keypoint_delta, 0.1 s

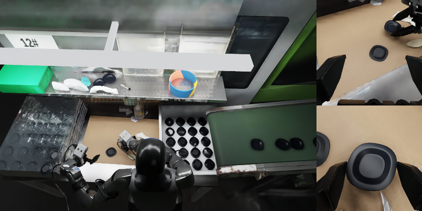R -193 1128 477, -52 74 44, 65 0 76, 65. L -350 1006 368, 42 59 69, 87 -4 -49, 82. Camera 1167, 1 83 56, 100 -1 0

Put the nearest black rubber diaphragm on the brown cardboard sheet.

R493504500503497507491494498 L500500500
